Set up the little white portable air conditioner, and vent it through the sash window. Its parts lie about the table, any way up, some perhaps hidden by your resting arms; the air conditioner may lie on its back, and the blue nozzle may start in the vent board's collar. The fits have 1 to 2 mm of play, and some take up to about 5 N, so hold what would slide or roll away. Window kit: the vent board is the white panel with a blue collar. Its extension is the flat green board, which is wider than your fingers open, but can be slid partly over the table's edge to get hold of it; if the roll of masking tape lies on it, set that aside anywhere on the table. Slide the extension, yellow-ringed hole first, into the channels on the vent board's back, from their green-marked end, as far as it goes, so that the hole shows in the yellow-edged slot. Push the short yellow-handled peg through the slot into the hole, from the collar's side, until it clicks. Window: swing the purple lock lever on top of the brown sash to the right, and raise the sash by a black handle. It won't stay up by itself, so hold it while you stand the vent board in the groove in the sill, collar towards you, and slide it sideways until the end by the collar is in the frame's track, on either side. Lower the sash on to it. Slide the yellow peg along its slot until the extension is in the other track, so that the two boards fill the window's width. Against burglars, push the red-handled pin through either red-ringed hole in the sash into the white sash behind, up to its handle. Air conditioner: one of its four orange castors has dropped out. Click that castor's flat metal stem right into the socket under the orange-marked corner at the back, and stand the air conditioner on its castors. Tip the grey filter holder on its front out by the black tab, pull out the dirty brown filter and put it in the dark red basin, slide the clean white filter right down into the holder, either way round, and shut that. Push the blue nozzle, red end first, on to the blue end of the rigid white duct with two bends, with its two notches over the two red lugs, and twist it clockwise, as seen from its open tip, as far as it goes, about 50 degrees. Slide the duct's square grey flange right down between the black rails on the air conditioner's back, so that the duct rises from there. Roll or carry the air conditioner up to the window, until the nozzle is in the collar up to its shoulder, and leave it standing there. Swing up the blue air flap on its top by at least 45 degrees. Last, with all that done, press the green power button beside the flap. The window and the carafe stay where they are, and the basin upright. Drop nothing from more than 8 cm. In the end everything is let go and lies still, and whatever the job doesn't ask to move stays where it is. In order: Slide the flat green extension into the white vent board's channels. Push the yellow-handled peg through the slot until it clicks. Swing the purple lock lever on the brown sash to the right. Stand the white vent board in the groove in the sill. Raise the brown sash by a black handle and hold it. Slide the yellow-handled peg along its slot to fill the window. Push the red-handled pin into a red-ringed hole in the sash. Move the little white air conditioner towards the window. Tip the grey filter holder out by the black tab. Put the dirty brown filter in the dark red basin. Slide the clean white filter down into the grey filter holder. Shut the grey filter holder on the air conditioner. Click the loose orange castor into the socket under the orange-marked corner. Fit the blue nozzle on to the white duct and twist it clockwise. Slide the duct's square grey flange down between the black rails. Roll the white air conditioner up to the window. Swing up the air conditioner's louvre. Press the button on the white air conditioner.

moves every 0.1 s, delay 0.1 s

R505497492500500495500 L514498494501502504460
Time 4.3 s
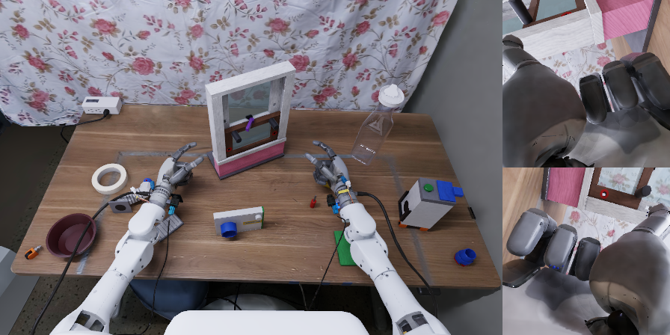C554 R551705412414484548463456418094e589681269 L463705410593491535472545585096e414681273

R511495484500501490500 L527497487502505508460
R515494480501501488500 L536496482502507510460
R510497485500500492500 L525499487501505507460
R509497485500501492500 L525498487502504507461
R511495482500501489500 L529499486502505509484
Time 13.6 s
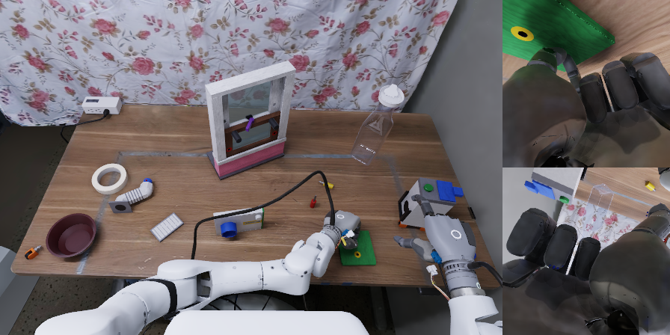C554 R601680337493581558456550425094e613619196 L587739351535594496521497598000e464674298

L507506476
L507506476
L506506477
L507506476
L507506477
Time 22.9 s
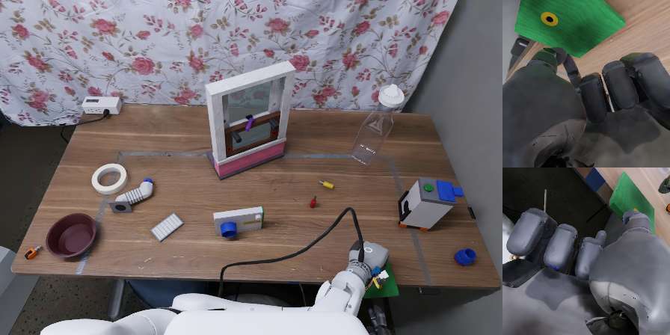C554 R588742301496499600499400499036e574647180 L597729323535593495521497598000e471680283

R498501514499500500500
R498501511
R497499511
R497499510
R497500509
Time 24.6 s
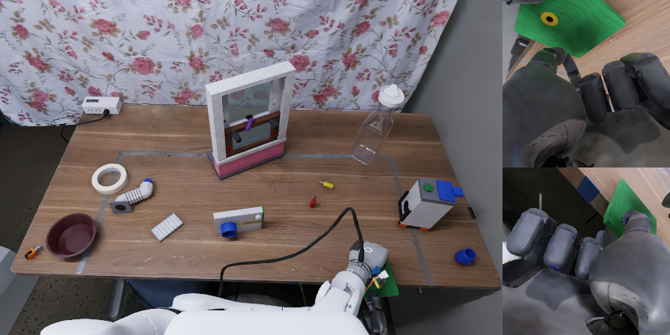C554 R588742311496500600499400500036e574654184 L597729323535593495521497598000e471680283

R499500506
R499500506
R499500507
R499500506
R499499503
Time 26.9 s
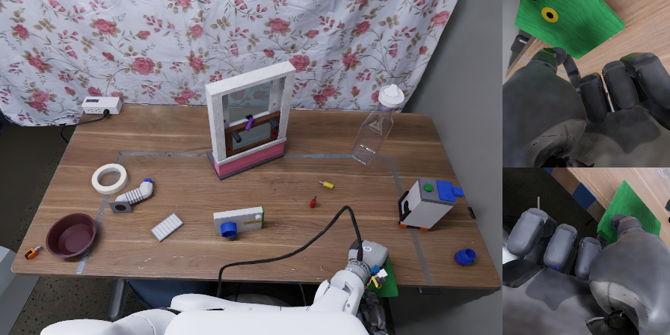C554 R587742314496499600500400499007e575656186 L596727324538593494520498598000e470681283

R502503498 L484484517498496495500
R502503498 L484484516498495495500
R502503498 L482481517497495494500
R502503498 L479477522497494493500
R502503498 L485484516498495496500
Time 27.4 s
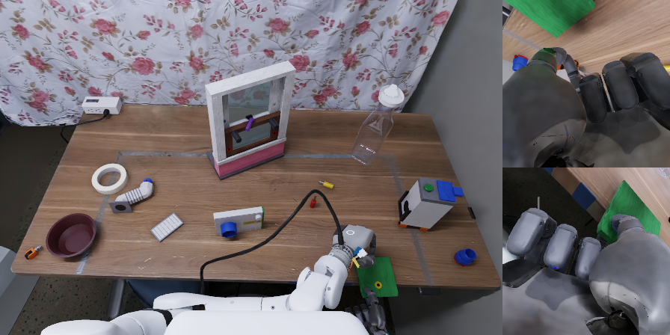C554 R587742314496499600500400499007e575656186 L588717333547588494511500599000e461683284

R501488497 L480478519498494494500e487506492
R501473495 L473469526497493491500e481507490
R497459504503499498497 L466464535495490489500
R494456512505497496497 L466463535495490489500
R489454521507495495497 L464464533496490489500
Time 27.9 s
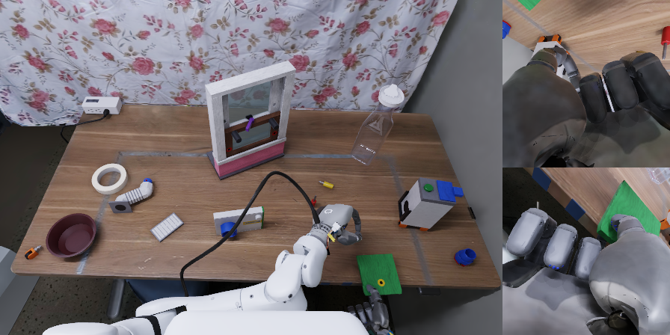C554 R586732315495499600499400499007e576652183 L576703345559580496500505600000e453685282

R487452527509494495497 L462466532497490490500
R487457527509495495497 L462478525499492494500
R489464523508496496497 L463488517501494497500
R489467521507496497497 L464495512501495499500
R489467521507496496497 L463498510502496500500
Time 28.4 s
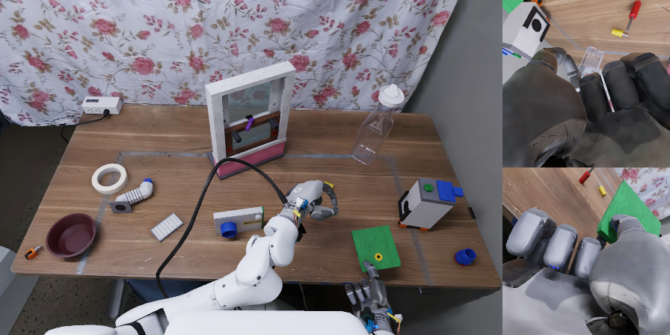C554 R581713325486487598491401486007e578652184 L559691357568573503488508599000e444687279

R489467521507496496497 L462499509503496500500e477503482
R489468521507496497497 L461501508503496501500e476503480
R493478514505497498497 L474503504501497500500
R492478514505497497497 L474502504501497501500
R491475517505496496497 L468501505502497501500
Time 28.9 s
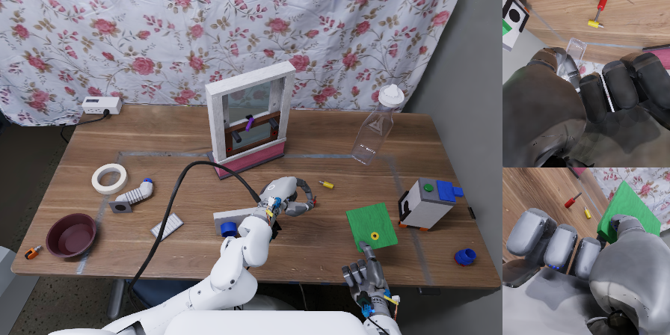C554 R576701334479480596486404477006e580655187 L544690361568573510482504598000e434688272

R488469521507496497497 L461501508503496501500
R492477515505497498497 L473501506502497501500
R489483514506497497497 L474501505502497501500
R484486517507495496497 L469500506503497501500
R480485520508494496497e507515517 L460502508503496501500
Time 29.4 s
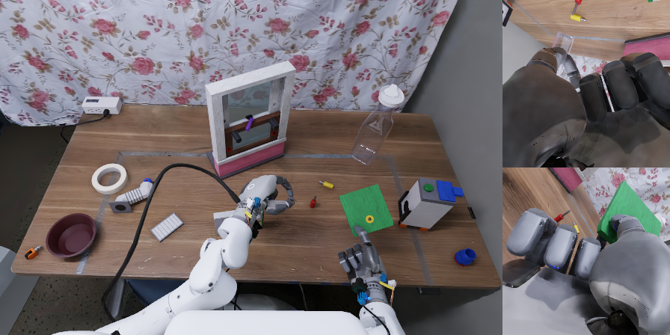C554 R571691341472473592483407467006e582659191 L530690364566573516477499597000e425687267

R487490514505496497497 L472502506502497501500
R483494514505496497497 L472501506502496501500
R478497518507494495497 L469500506503497501500
R472498521509492495497 L461501508503496501500
R482498515506495497497 L472502506502497501500
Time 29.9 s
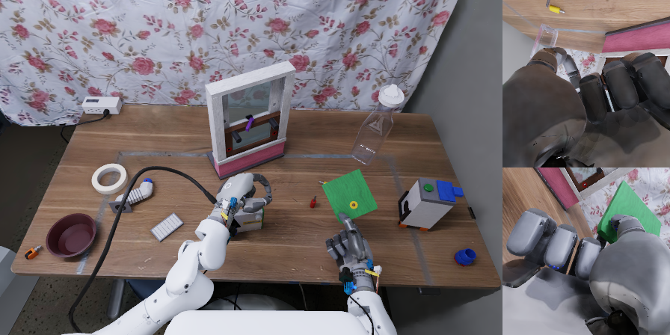C554 R561688349460466585479413456006e583666198 L515690367565573523472494596000e416684260

R482499515506496497497 L472501505502497501500
R477498518508494495497 L468500505503497501500
R472499521508493495497 L460501508503495502500
R482498514505495497497 L473502505502496501500
R482497515506495497497 L473501502502498502500
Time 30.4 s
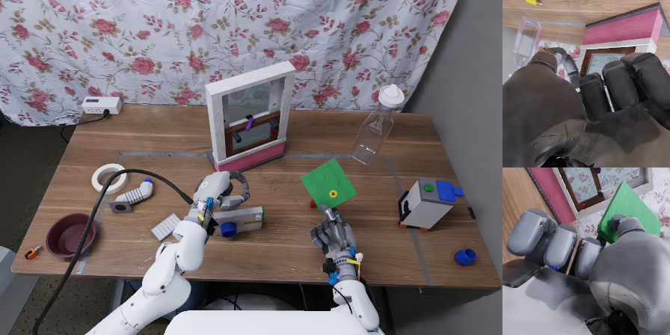C554 R551688357450461577478420445006e583673207 L500690370562572530467490594000e408680253

R477498518508493495497 L468501500503499503500
R471499522509492495497 L458501502505497505500
R483498515506496497497 L473501501503498503500
R484499512506496497497 L475503495502500505500
R479500513507494496497 L470502491504502508500
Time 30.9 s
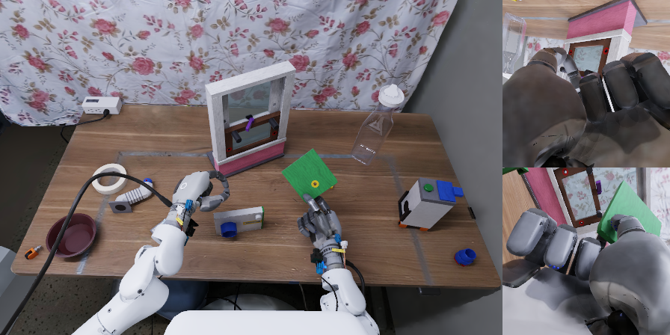C554 R540689364439457567478428434006e582679217 L486690371558573535466483592000e400674246

R474503516508493495497 L462501489506502510500
R484500511506496497497 L474502492504501506500
R486506502505496497497 L474504490503501507500
R483512496507494496497 L470503487504502509500
R480519494507492495497 L463502486506503511500
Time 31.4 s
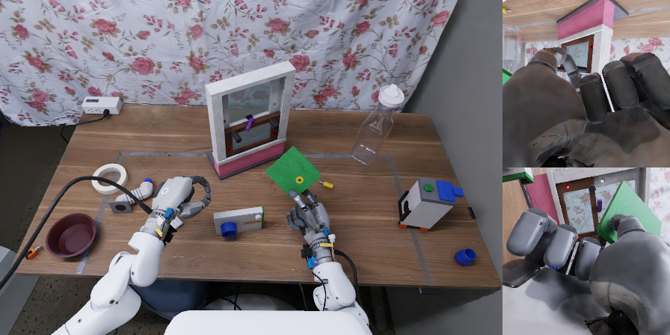C554 R531691368430456555480438425006e581683224 L473690366550577540472471591000e391663239

R488513496504495497497 L474504490503502507500
R490514492505496496497 L472505489503501508500
R486518486507494495497 L469502487505502509500
R484526484506493495497 L465503486505503510500
R489519490504496497497 L473505490503502507500e493478487
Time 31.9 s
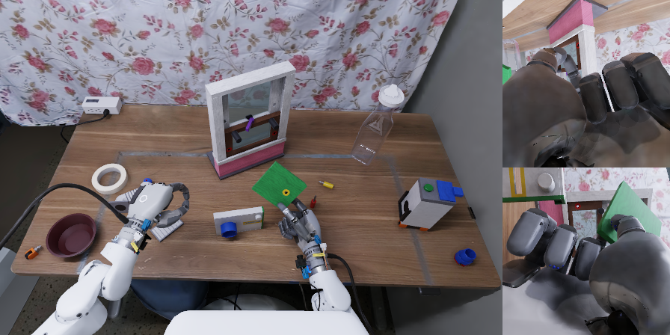C554 R523700362420457542484447417006e580684228 L459689360541579545481459589000e385651230

R496507497 L477503492502501506500
L480502492503501506500
R499497500 L481501492503501505500
R499497500 L484502494502500504500
R499497500 L487502496501500504500
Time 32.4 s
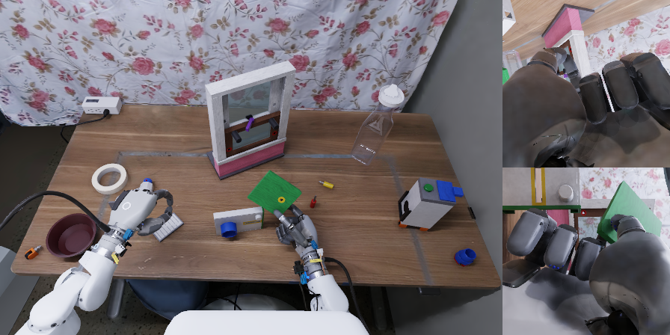C554 R521704361419458540485449415006e578685229 L449690356534580549488452587000e384644224

L490501496501501503500
L491500497
L491500497501500502500
L491500498502500502500
L492500497502500502500
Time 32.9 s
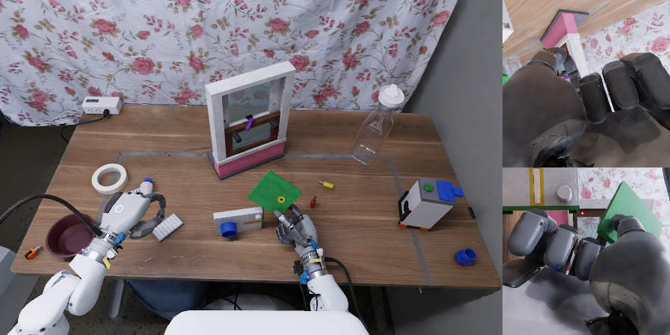C554 R521703361419457540485450415006e578685229 L445690355531581550491450586000e384642222

L494501498
L497501499
hold
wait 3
L513487513496501496536
L527474525491501492536
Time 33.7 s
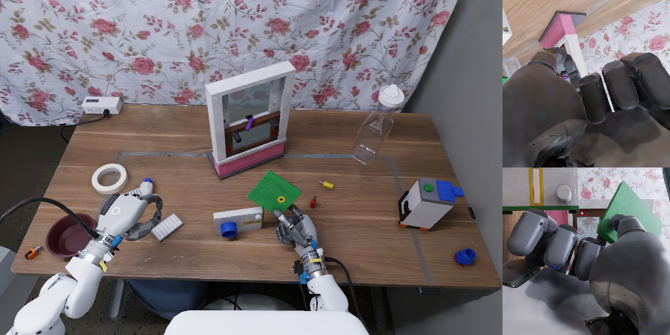C554 R521703361419457540485450415006e578685229 L444691355531581549491451587006e383641222

L537460534492502492523
L538458534493502492500
L538460534492502492500
L538461533492502492500
L537460534492502492500
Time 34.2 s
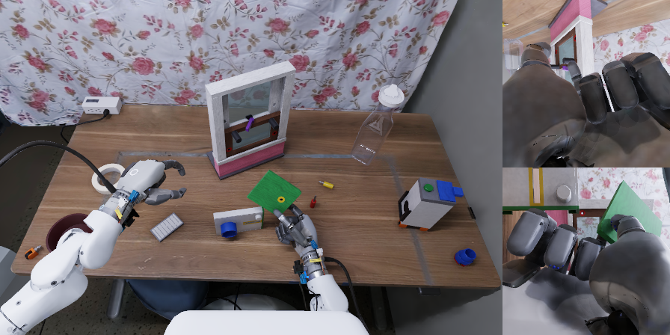C554 R521703361419457540485450415006e578685229 L459676369544583533485471594033e380643242

L537460534492501492500e499500562
L536459535493501492500e505506563
L539458535492502491500
L538461531492503493500
L538465527492504495500e518509563
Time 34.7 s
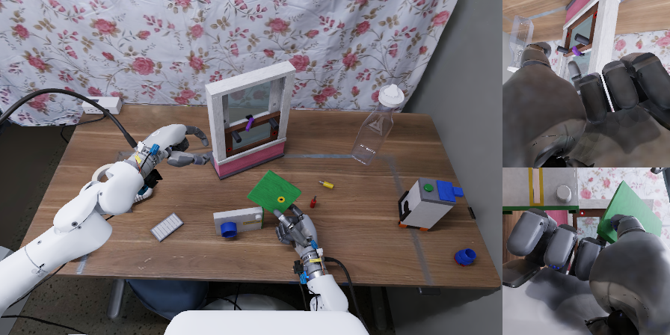C554 R521703361419457540485450415006e578685229 L475662383556581518483489598033e380643268

L532471519494504497500
L533479509495507501500
L535489503493509505500
L527492501495507504500
L527492499495508505500
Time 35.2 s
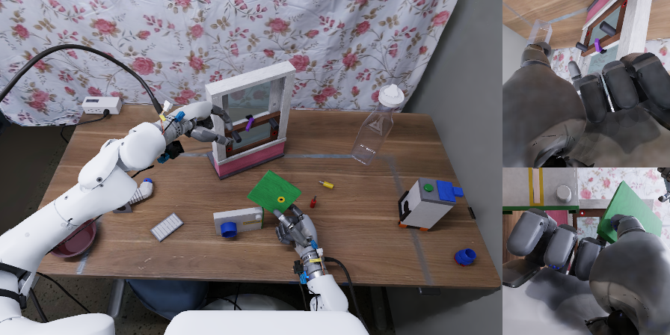C554 R521703361419457540485450415006e578685229 L490654388557582502493503600033e388644292

L531498496493511507500
L528497496495509505500
L528496497495509506500
L532499495492510508500
L527497497494508506500
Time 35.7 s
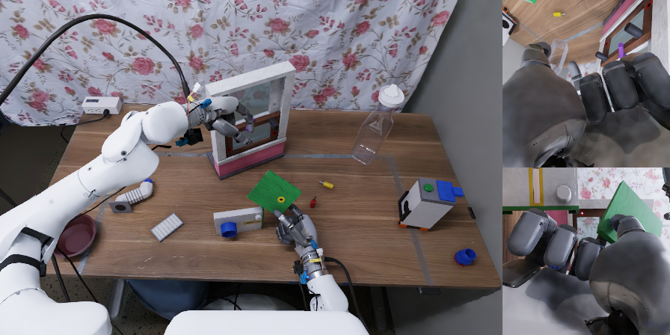C554 R521703361419457540485450415006e578685229 L503654386547587484508514599033e396639306

L527495497495509506500
L531498496493511507500
L528498496495509505500
L527498497494508507500
L531501496492511509500
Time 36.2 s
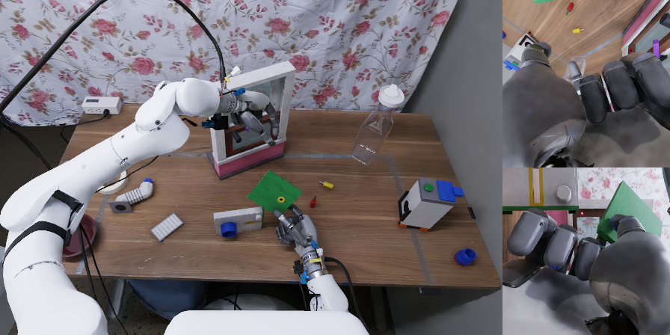C554 R521703361419457540485450415006e578685229 L517653383534588468521526594033e408631320

L525498497495508506500
L513503500496505508500
L508511498494506512500
L500518498494505515500
L490520501497502515500
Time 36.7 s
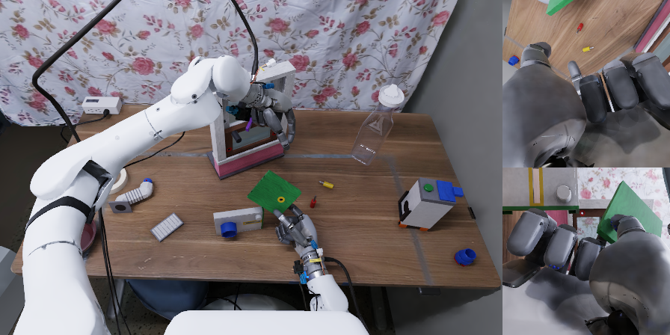C554 R521703361419457540485450415006e578685229 L525656381514588454527541587033e421622329

L487517502498500512500
L489514500498500509500e503482503
L489511500499500507500e501481502
L488510502500500507500
L490508502500500506500
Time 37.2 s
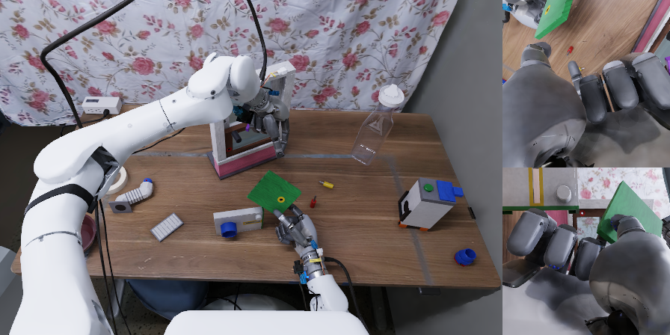C554 R521703361419457540485450415006e578685229 L521664381499587451521548585033e425615331

L493507501499500505500
L494506500499500504500
L494506500499499504500e500487500
L494506500500500504500e500485500
L493505502501500504500
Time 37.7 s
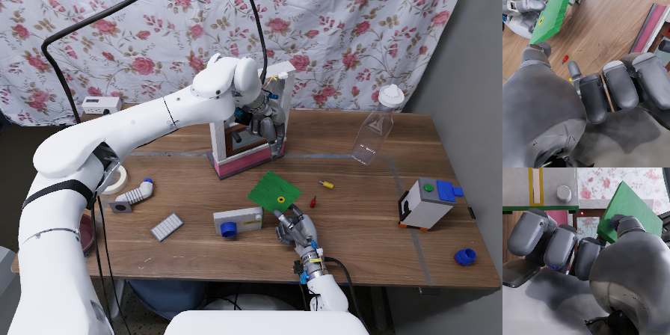C554 R521703361419457540485450415006e578685229 L518667381493586450517550585033e426612332

L495502501
L497501500
hold
hold
hold
hold
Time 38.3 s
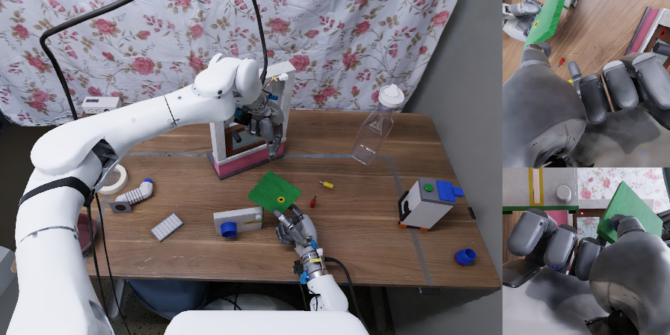C554 R521703361419457540485450415006e578685229 L517668382491587451516550585033e426610332

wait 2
L499507490504498500500
L499513482508496501500
L499515478508497501500
L500516482504499500500
L499515488
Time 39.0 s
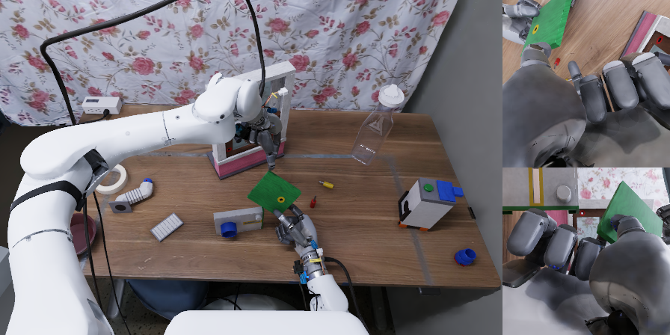C554 R521703361419457540485450415006e578685229 L516671377493591458512542590033e422612330

L499514492
L500511493
L500509495501500500500
L500508496
L499508496
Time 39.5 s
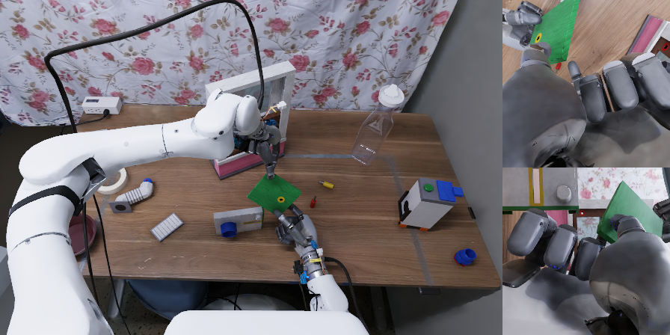C554 R521703361419457540485450415006e578685229 L515676373493591459512541590033e420615329

L499508496
L500508497
L500506498
L500503499
hold
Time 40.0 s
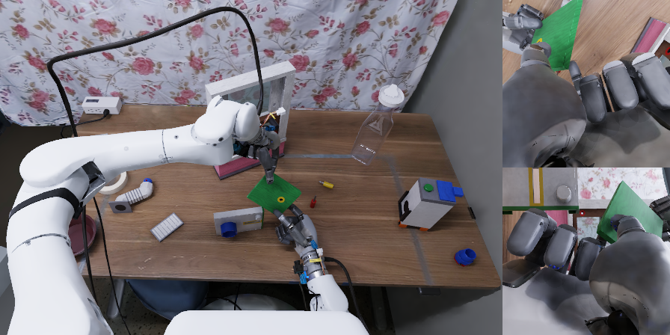C554 R521703361419457540485450415006e578685229 L515679372493591459512541590033e419616329

hold
L501501500500500500465
L502501500500500500465
L502501501500500500492
L502501501500500500495
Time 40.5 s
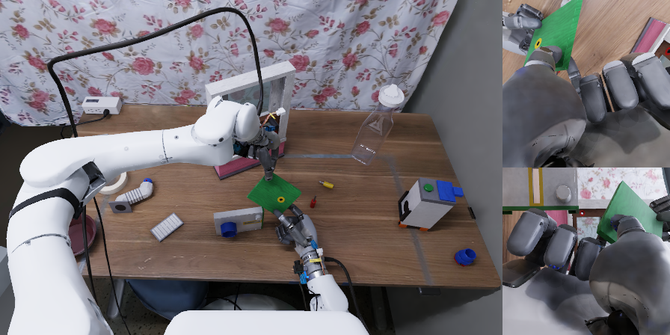C554 R521703361419457540485450415006e578685229 L515679372493591459511541590008e419616329

L502501500
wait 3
R500500500500499500519
R499500499500499500519
R499500499500500500512
R501502500
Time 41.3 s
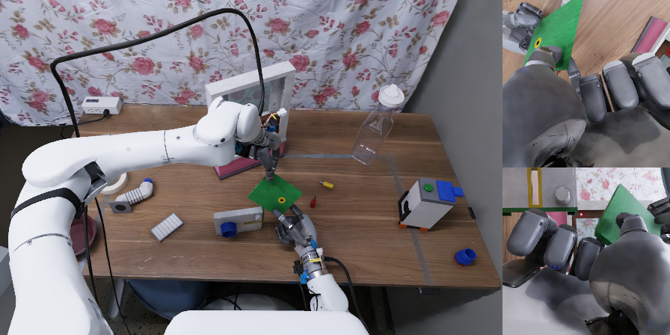C554 R521703361418457539486450415018e578685229 L516680372493591459511541590008e420617329

hold
hold
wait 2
R513507493500500500540
R525514488500500500540
R528518487499500498528
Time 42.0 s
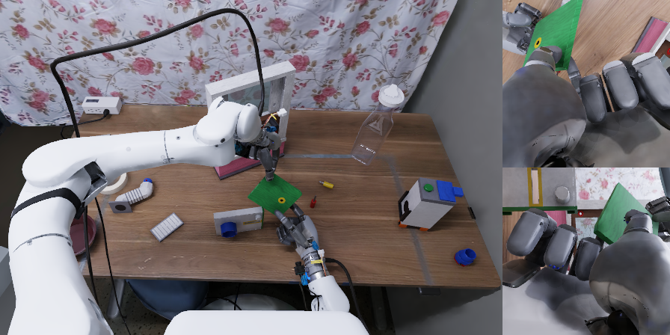C554 R523704359419456539486450414047e579685228 L516680372493591459511541590008e420617329

R522513486500501493511
R517508483502501489505
R510503481503501485500
R503499480504501481500
R499495480505501480500
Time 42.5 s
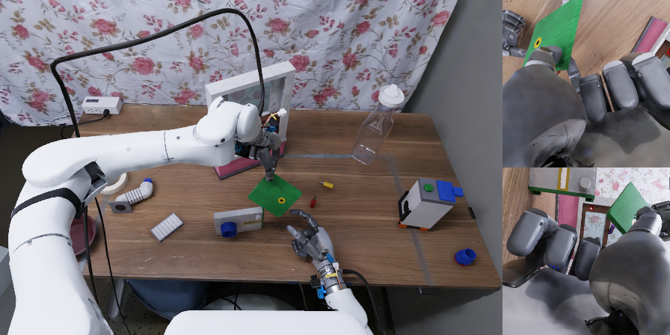C554 R531708351413470539477456413065e585681222 L516680372493591459511541590008e420617329

R499495480504501481500
R499495480504501481500
R499495480504501481500
R498495481504500481500
R498496481504500480500
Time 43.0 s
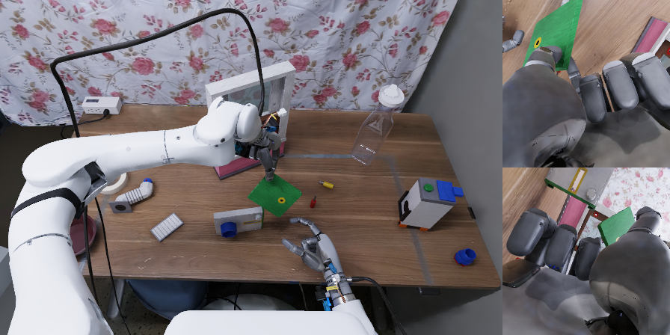C554 R529706341408499539463474411065e591673213 L516680372493591459511541590008e420617329

R497495483505499480500
R496496485505499481500
R495496487505498482500
R494496488505497482500
R493497491506496482500
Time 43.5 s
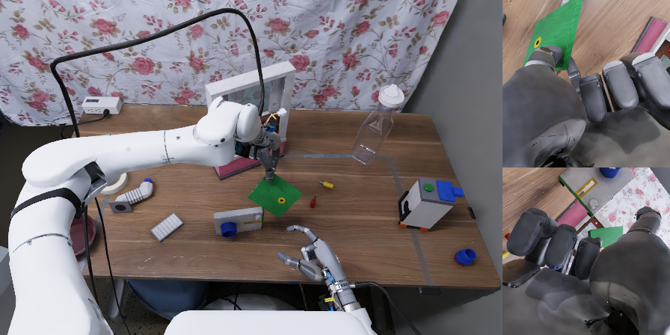C554 R526705334411527538460496408065e596666207 L516680372493591459511541590008e420617329

R492497492506495482500
R491497495506494482500
R490497496507493482500
R489498497507492483500
R488498498507492483500
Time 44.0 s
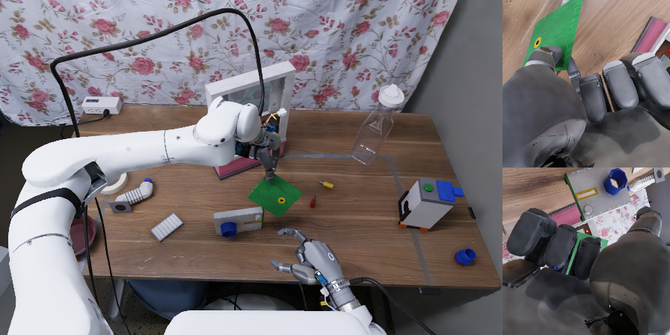C554 R521704330420551533472518406065e600661207 L516680372493591459511541590008e420617329

R488498499507492482500
R488496500507492483500
R487497499507492483500
R486497499507492483500
R486497498506492483500
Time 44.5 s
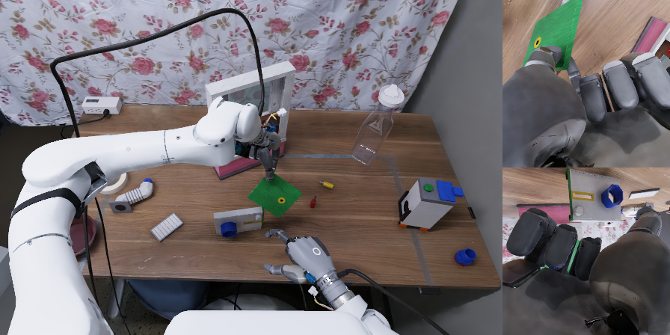C554 R515705329435570530493534406065e605660211 L516680372493591459511541590008e420617329

R486496498507491483500
R486496499507491483500
R486496499507492483500
R485495499507492484500
R485495498507491484500
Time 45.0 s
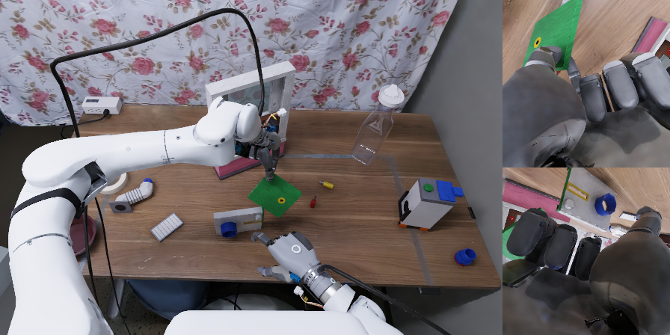C554 R508705328456584531519542411065e609660218 L516680372493591459511541590008e420617329

R485496499507491483500
R485496499507492483500
R484495499507492484500
R484495498507491484500
R484494499507491484500
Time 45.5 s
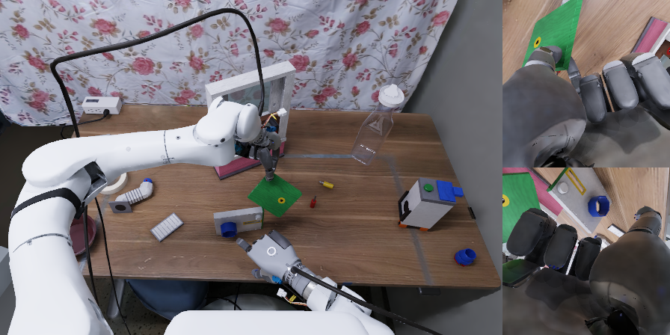C554 R502705326479591535545541421065e609665227 L516680372493591459511541590008e420617329

R484494500508491484500
R483494500508491484500
R483495499507491484500
R483494500507491484500
R484493500508491484500
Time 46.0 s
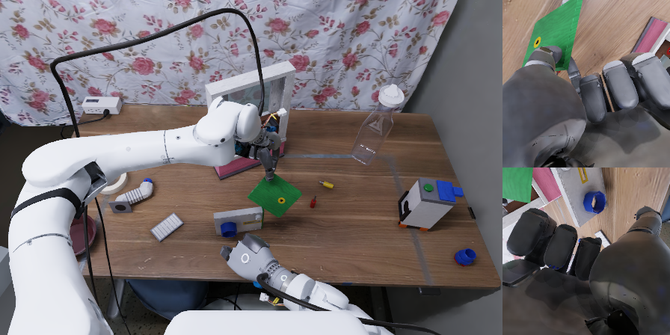C554 R496706325502590544568531433065e603674238 L516680372493591459511541590008e420617329

R484494501507491484500
R484496502506491484500
R485497506507490484500
R487499507506489484500
R489500508505489484500
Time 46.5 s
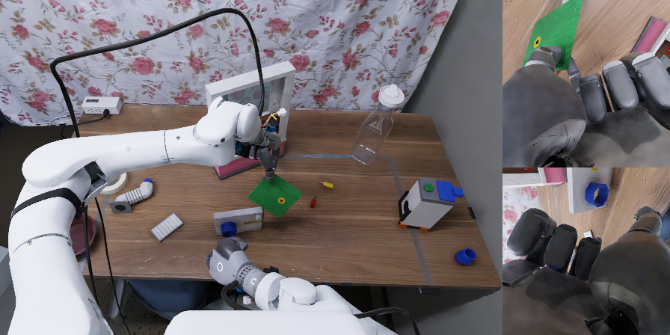C554 R490706324520582554584514448065e592682254 L516680372493591459511541590008e420617329

R490501511505489484500
R491502513505489484500
R492503514504489484500
R493505515503489484500
R494506518503488483500
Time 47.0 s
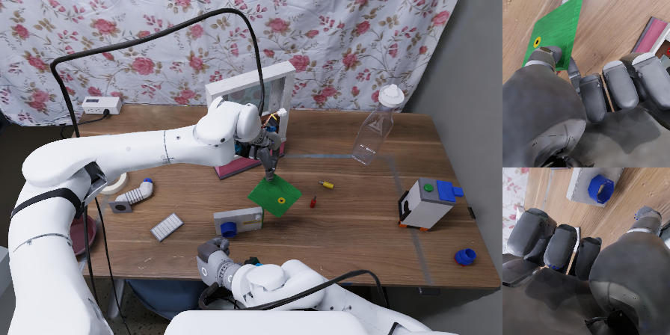C554 R486709327530572563594490466065e581683274 L516680372493591459511541590008e420617329

R495507519503488483500
R496507521503488483500
R502507526504488481500
R502507527504488481500e484450559
R499506525504488482500
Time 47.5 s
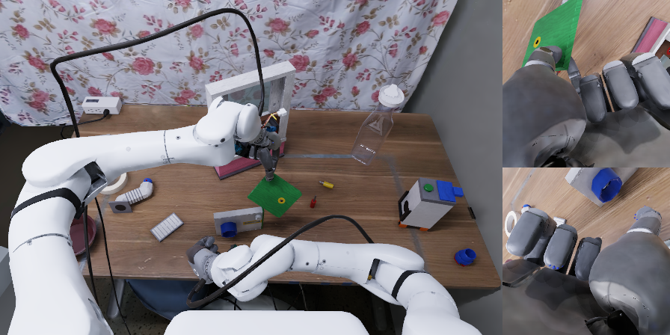C554 R483714333535563570592464487065e576666304 L516680372493591459511541590008e420617329

R497507522503487483500
R497506519502489484500
R498505517502491487500e476464527
R498504514502493490500e480463524
R501500513503496493500
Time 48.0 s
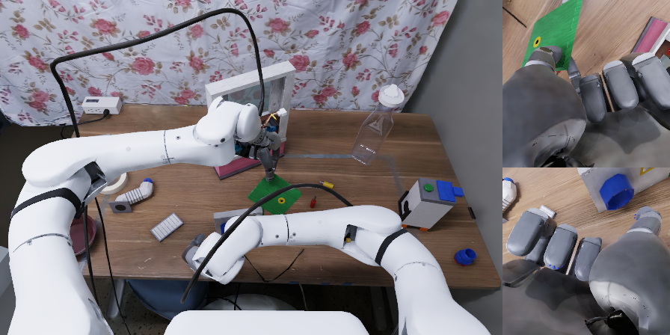C554 R482718340535553577581442504065e564652318 L516680372493591459511541590008e420617329

R500500510502496494500
R499503507501495494500e486476511
R499504508501495493500e483471513
R501501512502495492500
R500501512502496493500
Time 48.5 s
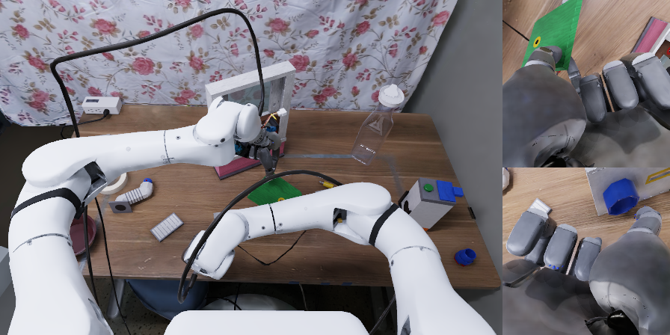C554 R482720343534548581573433509065e558641324 L516680372493591459511541590008e420617329

R499500507501498496500
R500500503e495488504
Re498490504
R501498503
R500498501
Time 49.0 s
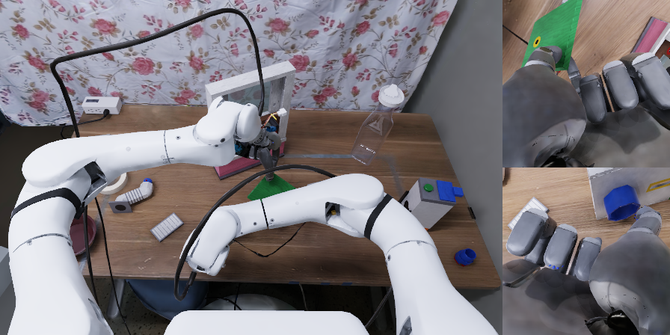C554 R482721345534546582570429511065e554637326 L516680372493591459511541590008e420617329

hold
hold
R501504510
R504508517
R507509521500501501500
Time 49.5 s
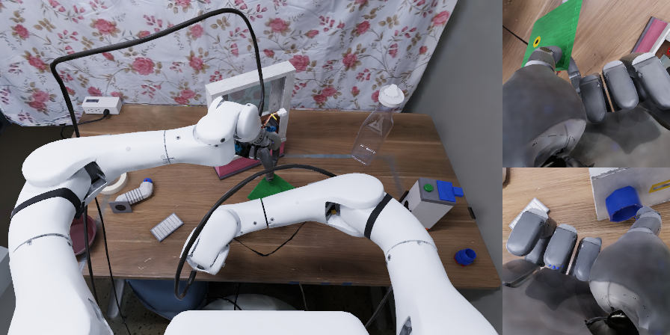C554 R481722347533546582570430511065e554636326 L516680372493591459511541590008e420617329

R507506514e505491503
R506505511e502490503
R506504512
R505504511
R505505509
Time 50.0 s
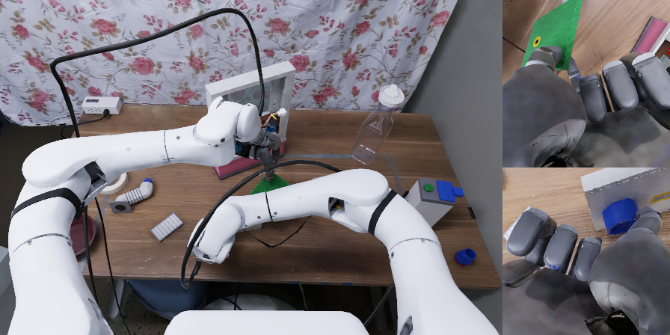C554 R483724353533547582571430511065e556634326 L516680372493591459511541590008e420617329

R505504508
R506504507
R506504507
R506504508
R504503506
